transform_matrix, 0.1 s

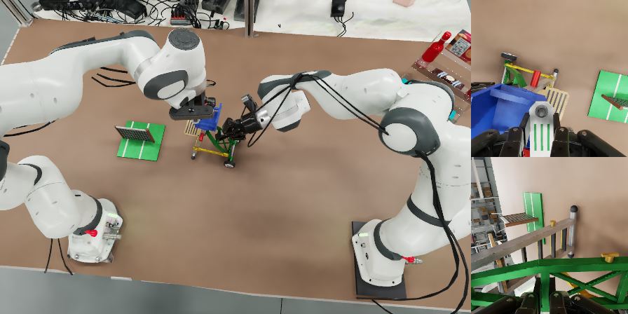R 329 90 132, -26 85 -46, -6 -49 -87, 11. L 320 163 294, 2 5 -100, -16 99 5, 30. Camera -186 -4 1162, 39 2 -92, 8 -100 1
right matrix: 0.964 -0.056 -0.260 0.329 0.200 -0.488 0.850 0.090 -0.175 -0.871 -0.459 0.132; gripper: 0.011
left matrix: -0.988 -0.156 0.017 0.320 -0.155 0.987 0.050 0.163 -0.025 0.047 -0.999 0.294; gripper: 0.030

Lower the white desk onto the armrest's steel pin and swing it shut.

right matrix: 0.964 -0.055 -0.260 0.329 0.201 -0.488 0.850 0.090 -0.174 -0.871 -0.459 0.132; gripper: 0.000
left matrix: -1.000 0.018 0.024 0.319 0.019 0.999 0.035 0.161 -0.023 0.035 -0.999 0.292; gripper: 0.000
